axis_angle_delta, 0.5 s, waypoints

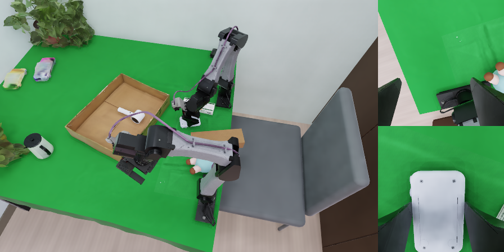R 169 -75 25, 56 19 -81, 33 -94 0, 64. L 240 334 288, 44 -12 -89, -30 -95 -2, 87. Camera 15 636 1093, 11 -53 -84, -98 -20 0

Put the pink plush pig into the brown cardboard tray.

right position: 1.6 -0.4 7.0; rotation: 0.91 -0.40 -0.13 10.8; gripper: 5.0
left position: -6.3 -5.8 -3.9; rotation: 0.00 -0.09 -1.00 46.0
